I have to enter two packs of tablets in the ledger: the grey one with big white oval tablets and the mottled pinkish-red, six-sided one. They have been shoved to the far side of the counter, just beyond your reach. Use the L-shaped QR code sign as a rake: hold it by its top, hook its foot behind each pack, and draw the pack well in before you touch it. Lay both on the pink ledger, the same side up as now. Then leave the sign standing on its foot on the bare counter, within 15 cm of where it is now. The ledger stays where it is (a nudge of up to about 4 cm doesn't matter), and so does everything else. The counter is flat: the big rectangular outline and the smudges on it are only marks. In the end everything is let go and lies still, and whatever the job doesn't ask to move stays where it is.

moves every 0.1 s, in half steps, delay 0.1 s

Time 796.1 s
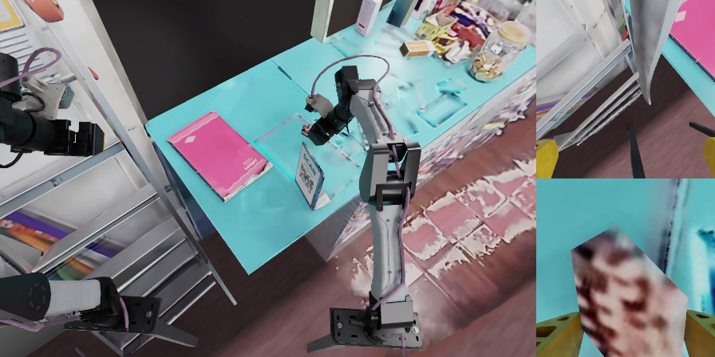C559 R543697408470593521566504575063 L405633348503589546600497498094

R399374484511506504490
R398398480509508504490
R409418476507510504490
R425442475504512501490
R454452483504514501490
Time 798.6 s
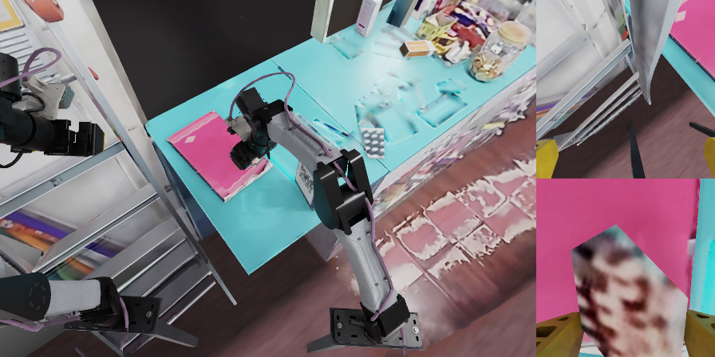C559 R490697384473595517569506572063 L405633348503589546600497498094

R488486510510506502490
R486490509510506502490
R484494509510506502490
R486494509508506502490
R492494509506506499490
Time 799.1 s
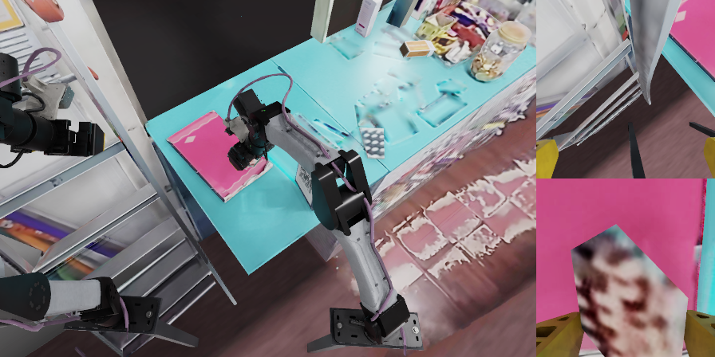C559 R488697384473594519570506572063 L405633348503589546600497498094

R496496507506506499490
R496496509506504499490
R496496509506504499490
R496496509506504499490
R496496509506504499490
R496496509506504499490
R496496509506504499490
R496496507506504499490
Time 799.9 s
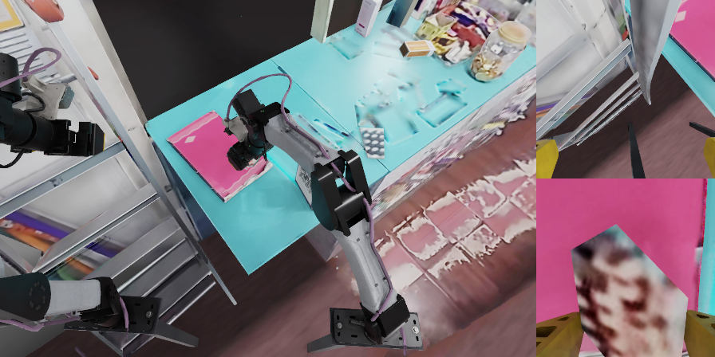C559 R488697384473594519570505571063 L405633348503589546600497498094

R495496505
R497496504
hold
hold
hold
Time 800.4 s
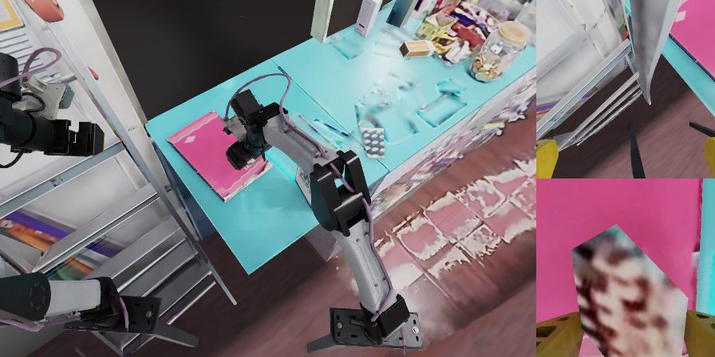C559 R487697385473594522571504571063 L405633348503589546600497498094

R502512502
R502528502
R504538501
R504542499
R502536502
R501534504
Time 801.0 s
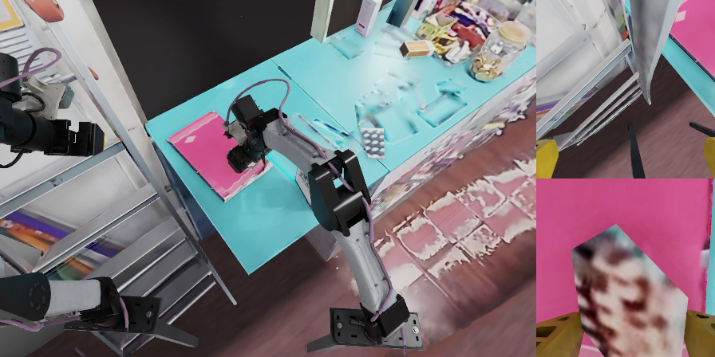C559 R487701385473594522571504570063 L405633348503589546600497498094

R502530502
R504528501
R504524499498502500522
R505520497498502500522
R505520497496502499519
